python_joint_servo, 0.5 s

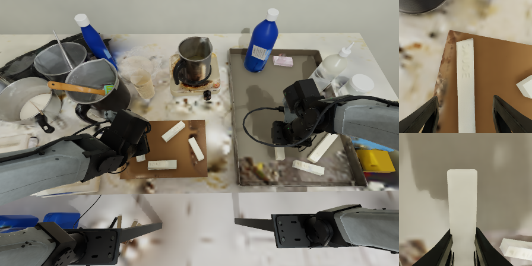R joints 11 87 42 -35 3 18, 259 -281 64, 17 -3 -99, -17 -99 0, 23. L joints -33 89 35 -13 -23 -41, 283 191 66, 53 10 -84, 18 -98 0, 60. Camera 53 -4 599, 42 -3 -91, -6 -100 0
right.servo_j([0.196, 1.523, 0.730, -0.615, 0.054, 0.323])
right.gripper.move(0.023)
left.servo_j([-0.570, 1.552, 0.615, -0.224, -0.401, -0.718])
left.gripper.move(0.060)

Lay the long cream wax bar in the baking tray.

right.servo_j([0.320, 1.469, 0.551, -0.481, 0.115, 0.605])
right.gripper.move(0.000)
left.gripper.move(0.059)
